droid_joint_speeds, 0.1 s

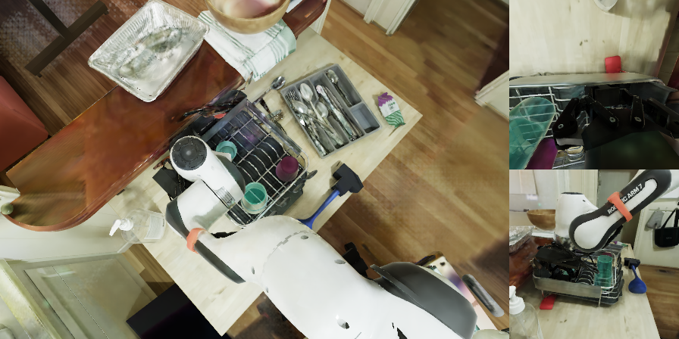R joints 32 45 -13 -88 13 142 87, 704 266 100, 17 5 -98, 95 27 18, 68. Camera 442 217 915, 23 -13 -97, -49 -87 0

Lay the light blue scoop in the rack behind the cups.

[0.10, -0.39, -0.11, -0.15, -0.06, -0.25, 0.03, 0.20]
